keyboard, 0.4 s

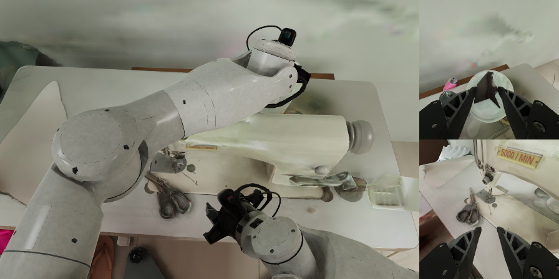R 14 678 218, -44 69 58, 76 -5 64, 32. L 179 571 536, 33 66 67, 90 0 -44, 41. Camera 777, 0 87 50, 100 0 0

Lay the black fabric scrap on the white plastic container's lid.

L> f14 s1 z15
